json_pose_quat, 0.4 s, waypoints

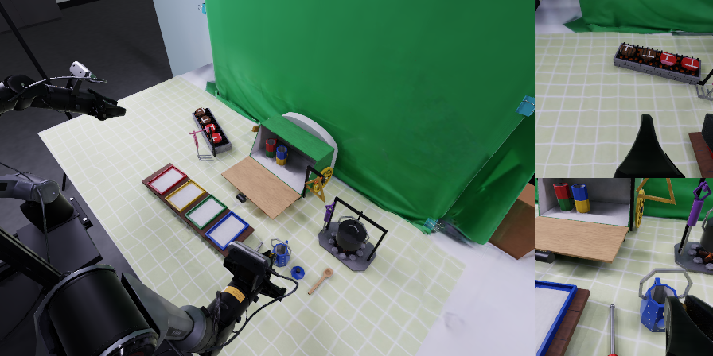R 327 -237 94, 90 25 -37, 27 -96 1, 8. L 275 353 221, 81 3 -58, 3 -100 0, 45. Camera 125 -444 698, 45 48 -75, 74 -68 0
{"right": {"position": [0.327, -0.237, 0.094], "rotation": [0.073, -0.820, -0.115, -0.556], "gripper": 0.008}, "left": {"position": [0.275, 0.353, 0.221], "rotation": [0.009, -0.888, -0.014, -0.459], "gripper": 0.045}}

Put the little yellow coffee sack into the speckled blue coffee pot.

{"right": {"position": [0.334, -0.235, 0.091], "rotation": [0.072, -0.821, -0.113, -0.555], "gripper": 0.000}, "left": {"rotation": [0.009, -0.889, -0.013, -0.458], "gripper": 0.044}}
